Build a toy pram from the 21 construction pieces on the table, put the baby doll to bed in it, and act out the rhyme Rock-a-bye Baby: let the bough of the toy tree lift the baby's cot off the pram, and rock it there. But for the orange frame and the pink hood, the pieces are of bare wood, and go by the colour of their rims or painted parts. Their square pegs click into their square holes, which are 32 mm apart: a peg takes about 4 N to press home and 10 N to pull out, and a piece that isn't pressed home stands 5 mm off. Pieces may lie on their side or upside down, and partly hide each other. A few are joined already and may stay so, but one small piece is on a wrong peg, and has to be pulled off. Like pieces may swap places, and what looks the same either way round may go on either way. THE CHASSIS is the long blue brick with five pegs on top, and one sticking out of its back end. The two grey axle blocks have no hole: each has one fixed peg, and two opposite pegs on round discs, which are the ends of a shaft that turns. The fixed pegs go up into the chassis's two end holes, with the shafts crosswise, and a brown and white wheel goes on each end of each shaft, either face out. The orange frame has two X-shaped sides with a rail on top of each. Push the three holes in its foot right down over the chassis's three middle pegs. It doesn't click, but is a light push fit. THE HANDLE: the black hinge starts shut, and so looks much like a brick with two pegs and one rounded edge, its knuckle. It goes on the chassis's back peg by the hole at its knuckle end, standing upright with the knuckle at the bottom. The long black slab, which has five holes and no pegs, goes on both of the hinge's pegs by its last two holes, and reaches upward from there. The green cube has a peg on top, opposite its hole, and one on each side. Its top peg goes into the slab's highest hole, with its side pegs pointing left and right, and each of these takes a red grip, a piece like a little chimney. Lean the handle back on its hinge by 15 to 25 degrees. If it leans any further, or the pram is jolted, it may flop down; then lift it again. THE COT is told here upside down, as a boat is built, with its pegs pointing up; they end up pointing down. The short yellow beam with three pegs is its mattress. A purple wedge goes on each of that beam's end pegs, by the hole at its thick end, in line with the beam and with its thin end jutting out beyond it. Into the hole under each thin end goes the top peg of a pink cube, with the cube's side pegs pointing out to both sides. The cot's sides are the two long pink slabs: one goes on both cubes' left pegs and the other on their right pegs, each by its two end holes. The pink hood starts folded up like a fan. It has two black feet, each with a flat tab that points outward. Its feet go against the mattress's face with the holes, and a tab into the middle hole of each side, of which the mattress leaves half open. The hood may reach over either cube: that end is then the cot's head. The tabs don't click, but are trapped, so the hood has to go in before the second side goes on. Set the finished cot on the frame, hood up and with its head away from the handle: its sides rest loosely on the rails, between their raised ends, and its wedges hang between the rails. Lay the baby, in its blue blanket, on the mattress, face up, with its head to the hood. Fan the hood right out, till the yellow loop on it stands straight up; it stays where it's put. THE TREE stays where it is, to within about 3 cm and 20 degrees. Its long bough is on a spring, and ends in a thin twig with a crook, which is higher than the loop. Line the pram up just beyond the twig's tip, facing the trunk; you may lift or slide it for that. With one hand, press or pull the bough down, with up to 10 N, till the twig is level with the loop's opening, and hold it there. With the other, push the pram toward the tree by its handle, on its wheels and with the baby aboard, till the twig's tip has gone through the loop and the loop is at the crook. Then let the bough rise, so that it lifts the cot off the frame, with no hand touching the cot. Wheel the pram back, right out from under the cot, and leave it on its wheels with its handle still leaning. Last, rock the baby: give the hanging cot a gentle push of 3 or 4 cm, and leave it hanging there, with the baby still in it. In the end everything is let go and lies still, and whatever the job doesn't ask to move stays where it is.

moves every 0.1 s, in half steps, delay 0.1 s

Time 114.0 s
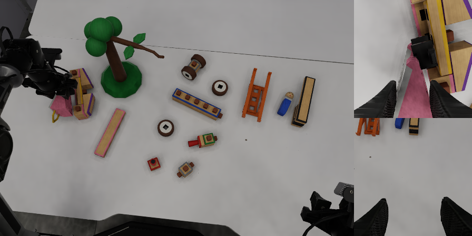C570 R580654261514580558597501476049 L416696340500600498600500495032

L502508502
L502504502
hold
hold
hold
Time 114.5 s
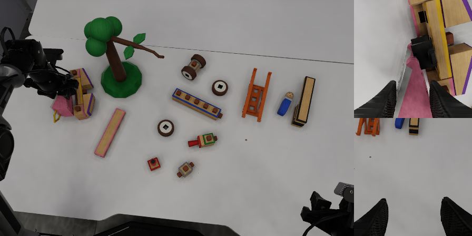C570 R580654261514580558597501476049 L416697340500600498600499495032

hold
L500506500
L498512498
L500516498502500502500
L499520496
L499518494
L499512492
L497508492
